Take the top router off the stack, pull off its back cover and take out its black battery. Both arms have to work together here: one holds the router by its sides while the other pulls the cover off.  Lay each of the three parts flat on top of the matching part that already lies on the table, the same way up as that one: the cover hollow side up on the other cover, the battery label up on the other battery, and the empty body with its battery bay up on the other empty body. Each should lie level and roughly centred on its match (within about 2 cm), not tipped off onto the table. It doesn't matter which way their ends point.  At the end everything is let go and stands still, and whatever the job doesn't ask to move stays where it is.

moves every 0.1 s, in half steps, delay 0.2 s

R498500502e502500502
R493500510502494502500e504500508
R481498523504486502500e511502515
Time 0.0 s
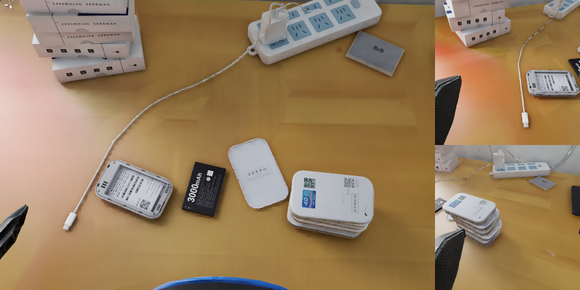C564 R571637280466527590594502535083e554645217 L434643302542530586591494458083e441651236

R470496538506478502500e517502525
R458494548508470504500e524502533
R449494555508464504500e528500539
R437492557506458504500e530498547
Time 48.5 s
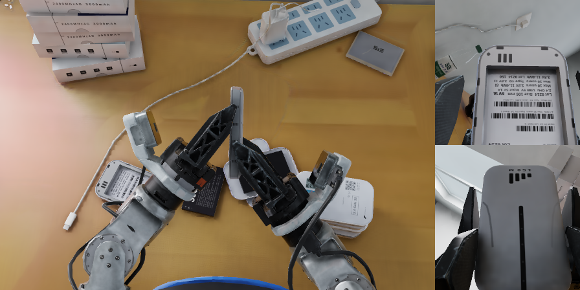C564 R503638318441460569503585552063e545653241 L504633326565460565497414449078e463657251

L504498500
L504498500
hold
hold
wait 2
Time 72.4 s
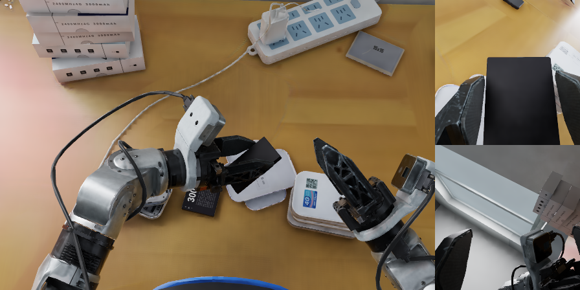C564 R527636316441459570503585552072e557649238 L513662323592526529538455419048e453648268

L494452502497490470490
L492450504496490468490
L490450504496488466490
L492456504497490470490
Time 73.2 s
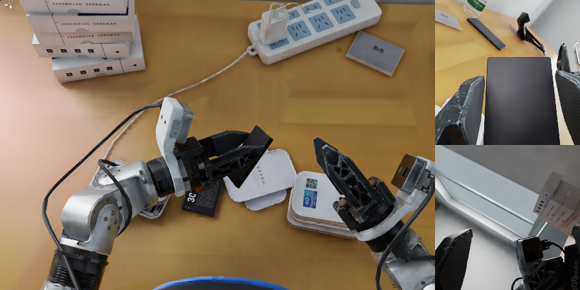C564 R527636316441459570503585552072e557649238 L510653323592499539529435430048e454652262

L488452503494488468490
L490456500497490470490
R488502501 L492460500497492476490
R476504501500498500500 L492466500499494480490
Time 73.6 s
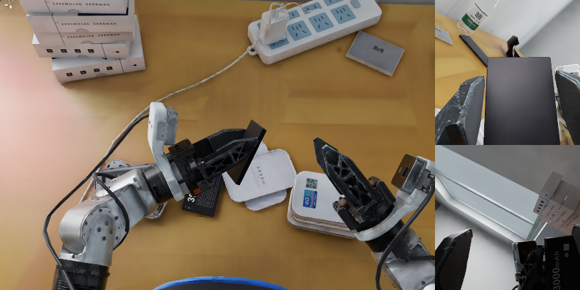C564 R527636316441459569503585552072e556649238 L509648323588487545522427436048e456653259

R466506502500496498500 L492466500499494478490
R464506500 L492468500497492478490
R470506499 L494470500499494482490
R470504499500496498500 L496468498499494482490
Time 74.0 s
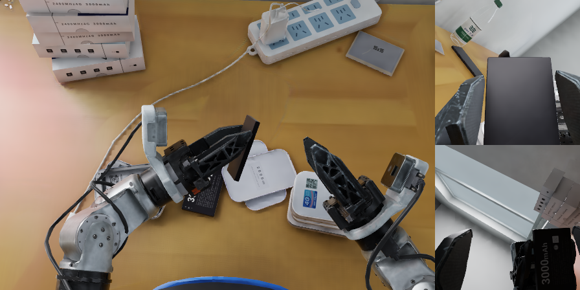C564 R523636316440459569502585552072e555650239 L507644323584479550516422440048e458655257

R470506499 L496470498499494484490
R470506499 L496470498499494482490
R472506499500496498500 L496472498499496484490
R474504499 L496474498499496484490
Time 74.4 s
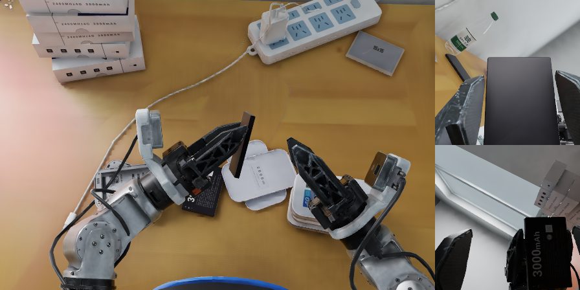C564 R518637316439460568502585552072e553651239 L506641323580474554512419443048e460656255

R476504499 L496474498499496486490
R480504497 L498476498501496488490
R482502497500496498500 L498478498502498490490
R482502499 L500480498502498490490
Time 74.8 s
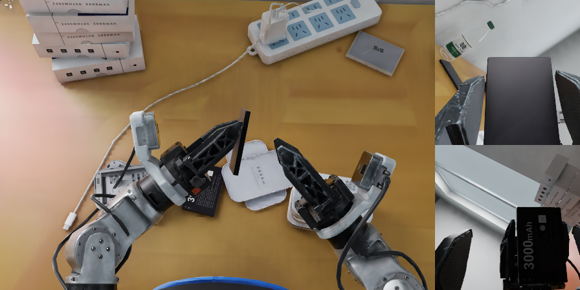C564 R514637316438460567502585552072e551651240 L505639324577470557507417445048e461656253

R482504499 L498480498502498490490
R482506499 L500480496502498490490
R484506499 L498480496502498490490
R484504499 L500480496502498490490
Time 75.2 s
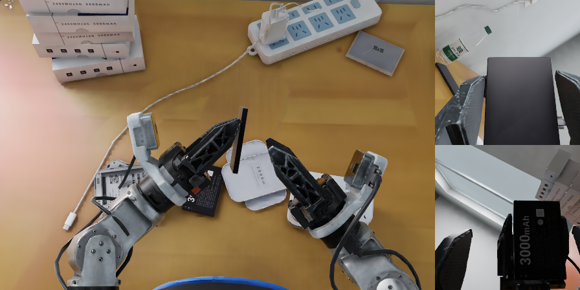C564 R512637316436460566502585553072e550651240 L504638324575467558505416446048e462656253

R484504499 L500480498502498492490
R484504499498496500500 L500480498502498492490
R484504499 L500480496502498492490
R484504499 L500480496502498490490
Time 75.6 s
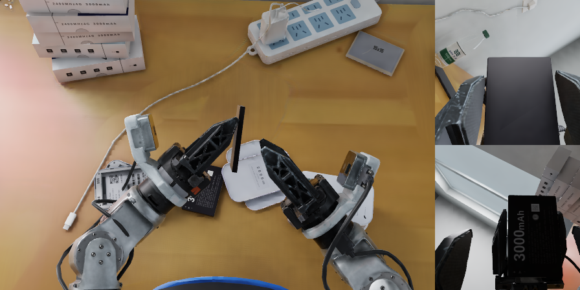C564 R510638316436461566502585553072e549652240 L504637324572465560503415447048e463656252

R484506499 L502480496502498490490
R484504499 L500480496502498490490
R484504499 L500480496502498492490
R486504499 L500482498502498494490
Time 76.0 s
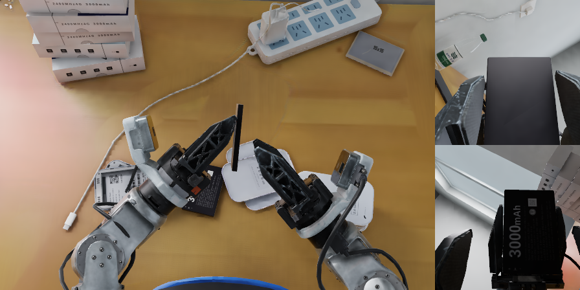C564 R508638316436461566502585552072e548652241 L504636323570464561500414449048e464657251

R490504498 L502484498504498494490
R492504498 L502486498
R494504498 L502486498
R494502498 L504488496
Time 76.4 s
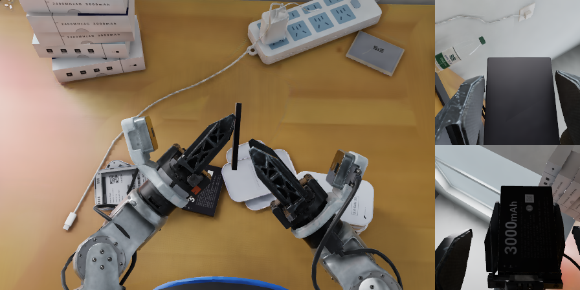C564 R507638316436461566502585553072e547652241 L503635323569463562499414449048e465657251

R494502498 L504490498
R496502498 L502492498
L502496498
hold
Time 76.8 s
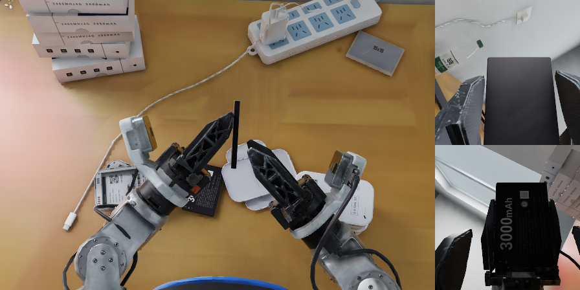C564 R506638316435461566502585552072e547652241 L503634323568461562498415448048e465657250

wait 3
R496500502
R494500502
R490500502502502500500
R490498502502504500500
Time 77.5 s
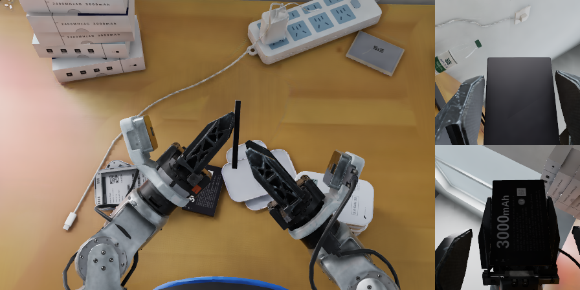C564 R506638316435461566501585552072e547652241 L503634323568460562498415448048e465657250

R492498502
R490498502
R490498500
R490498502
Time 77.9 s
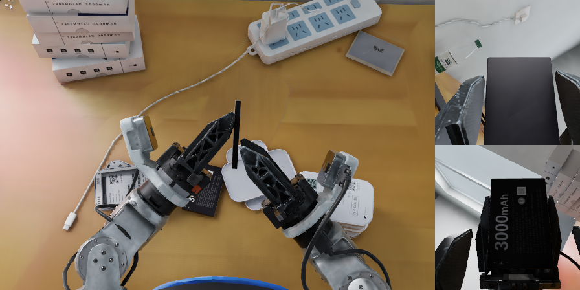C564 R504638316437461566502585553072e545653241 L503634323568460562498415448048e465657250

R488498503
R492498502
R494500500
hold
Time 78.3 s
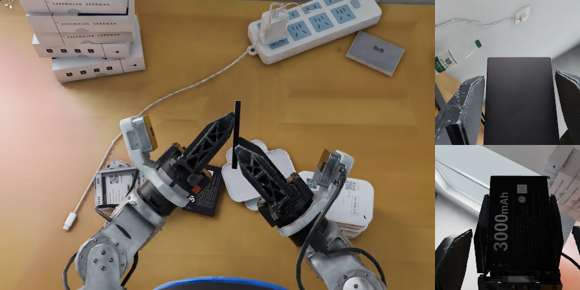C564 R503638317436461566503585553072e545653242 L503634323568460562498415448048e465657250

hold
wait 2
R500498500500500500462
R500498500500502500462
R500498500500500500475
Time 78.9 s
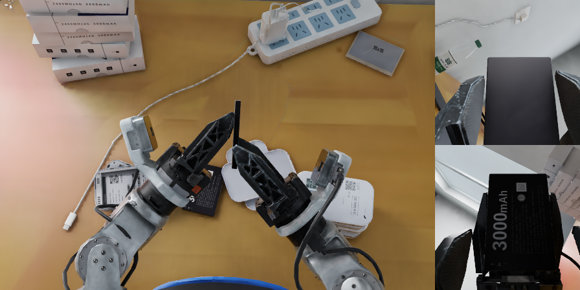C564 R503638317436461566503585553066e544653242 L503634323568460562498415448048e465657250

R500500500500500500486
R500500500500500500486
R500500500500500502486
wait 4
L502500500500502500519
L502500500500502500519
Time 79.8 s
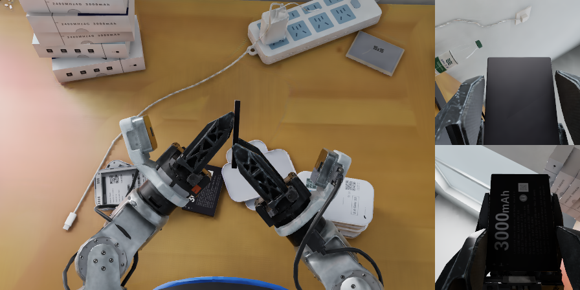C564 R502638317437460566503585553048e544653242 L503634323568460562498415448048e465657250

L500502502498500500514
L498502504
hold
hold
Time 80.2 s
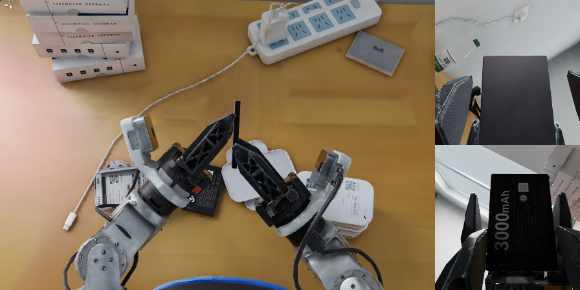C564 R502638317437460567503585553048e544653242 L503633323568460561497415448066e465657251

hold
R506500500500500496490 L488502499
R512502499500500492490 L476502497
R518502501500500490490 L468504496
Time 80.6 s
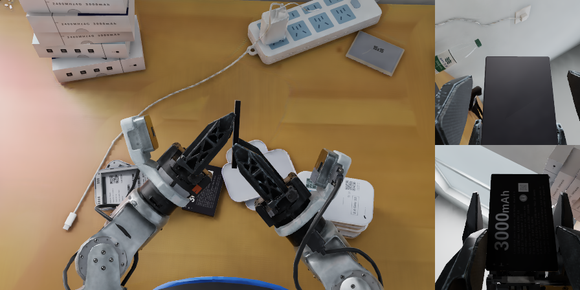C564 R502638317437460567502585553048e544653242 L503634323568460562497415448066e465657251

R516502501500502494490 L476502497
R510502502500502492490 L476502497
R508502502499502488490 L470502497
R508506504499500484490 L464502500
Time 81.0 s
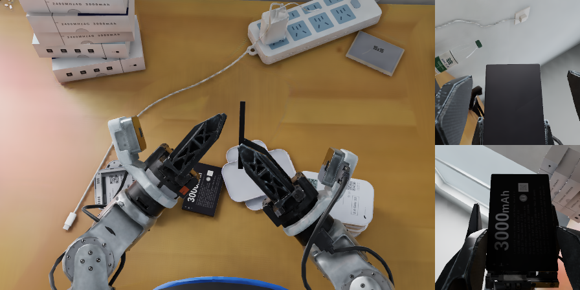C564 R504639317435464567506585552048e547652242 L499634323568460562497415448066e462657250

R508508504499500482490 L462504500
R508508504499500482490 L462504500
R508504504501502484490 L462502500
R510508507501502474490 L470502499
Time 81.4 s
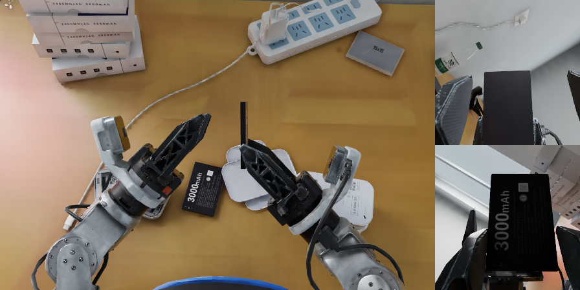C564 R505640317432470567513585551048e549652242 L494634323568460561497415448066e459656251

R514512509498502462490 L478504501
R519516511498500454490 L484504501
R521516511498500454490 L484504501
R519518513500502454490 L484502501
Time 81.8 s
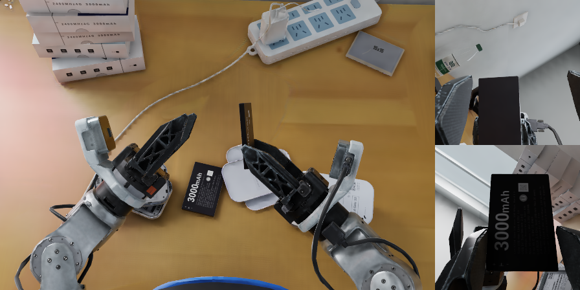C564 R507642318428482567527582550048e553650243 L490634323568460561497415448066e457656251

R517520511500502452490 L484502501
R514522509500502452490 L484502501
R510524507498502452490 L484500501
R504528506498502454490 L482500501
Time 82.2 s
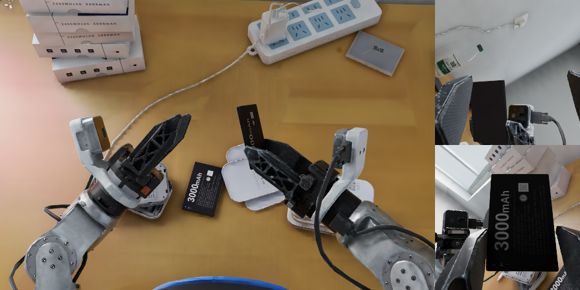C564 R509646320425504567548572549048e558647246 L489634323568460561497415448066e455656251

R502530506498502452490 L482502501
R500532504500502454490 L484500501
R498532504500502456490 L486500501
R498524504500504468490 L486500501
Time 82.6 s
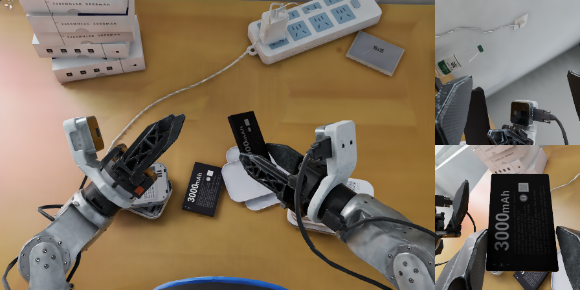C564 R509651320429525566565558549048e561645249 L487634323568460561497414448066e454656251

R498522504501504470490 L486500501
R496522504501504470490 L486500501
R490524502500502468490 L486500501
R496518504501502478490 L488502503
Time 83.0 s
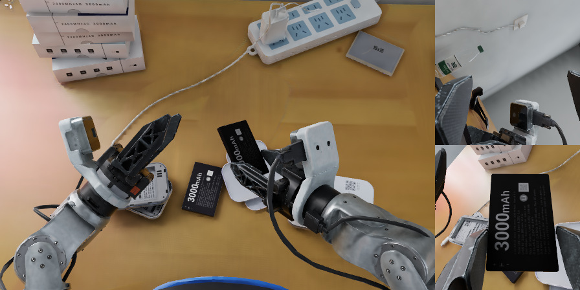C564 R507656319435540565576544548048e561644252 L486634323568460561497414448066e453655251

R496518502501504480490 L488502503
R496518504501504478490 L490500502
R490520502501504476490 L488500501
R490522502503504476490 L488498501
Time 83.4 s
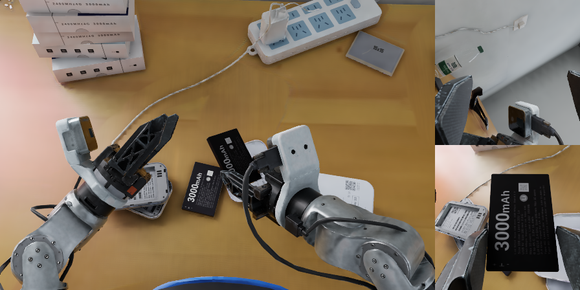C564 R504660318441549564580535548048e558644255 L485634323568460561497414449066e453655251

R490524502501504476490 L488498501
R492522504503504474490 L488500501
R492522504501504476490 L488500501
R496524504501504476490 L488500503
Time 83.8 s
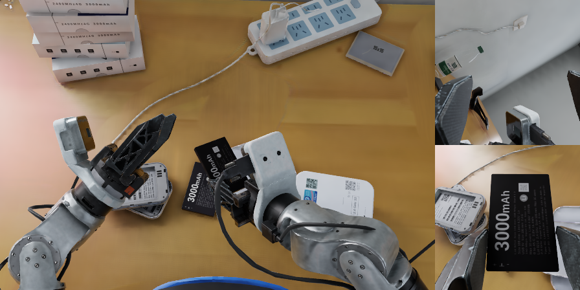C564 R500664317447556564584524548048e555645258 L484634323568460561497414448066e452655251

R498518506501504482490 L488500503
R500516508501504482490 L488500501
R500514508501504484490 L488500501
R498514506501504484490 L488498501
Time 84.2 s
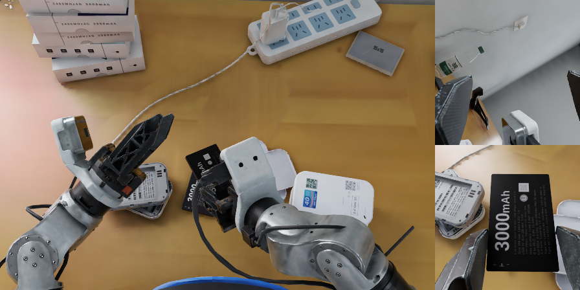C564 R498668316454562563586514548048e551646260 L483634323568460561497414449066e452655251

R502512506501504486490 L488500501
R502510508501504488490 L488500501
R502508508501504488490 L490500500
R502508510503504490490 L490500502
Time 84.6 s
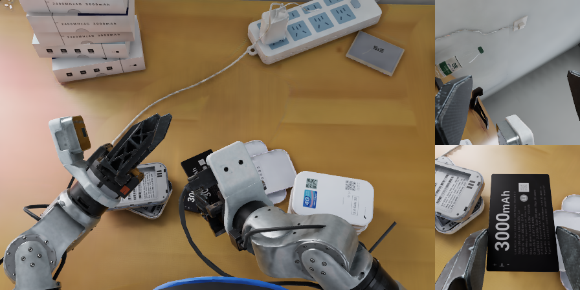C564 R496670315459566563587508549048e548646261 L483634323568460561497414448066e452655251

R504508510504504492490 L490500502
R506508510504504494490 L490500500
R507506512502504496490 L492498500
R507506512 L494500500
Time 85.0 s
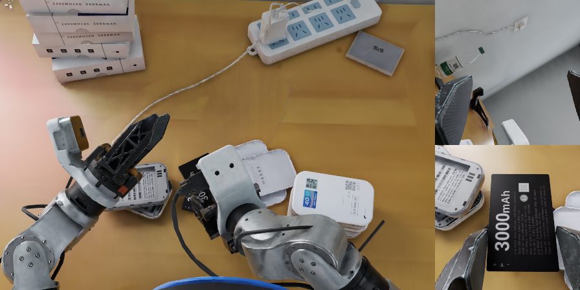C564 R495672315462568562587504549048e547646262 L482634323568460562497414449066e451655251

R507506512 L494500500
R505506512504504498490 L496502500
R504506510504504498490
R504508510504504496490 L498502500
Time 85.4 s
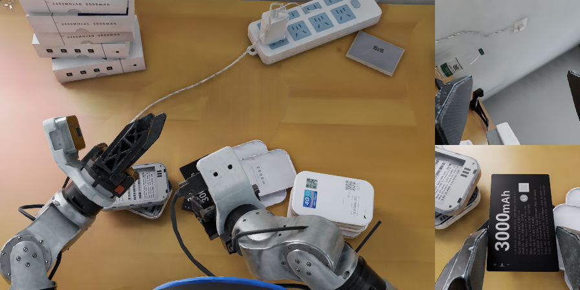C564 R495674315463569562587503549048e547646262 L481634323568460562497415448066e451655251

R506508508 L496502500
R506508508
R506504510
R506502510
